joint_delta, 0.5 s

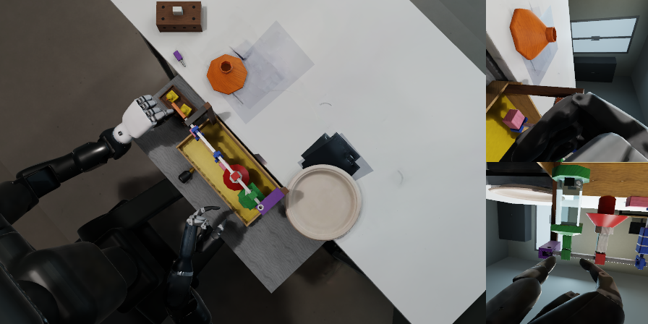R joints -26 -34 67 -36 -145 -6 38, 368 -62 123, 98 -11 -17, 10 99 -7, 30, tips -12 84 178, -16 134 188, -23 87 125, -40 84 125, -57 84 116. L joints -7 22 -13 -1 76 4 42, 438 227 142, 91 -35 -22, 20 -10 97, 0, tips 21 106 167, 22 136 171, 26 104 118, 46 107 114, 62 108 107. Camera 437 -63 1102, 6 8 -100, 80 -61 0

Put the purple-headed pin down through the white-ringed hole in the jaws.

R483494524499506512520505t500500500i500499500 L549506497446517509492500t500500500i500500500
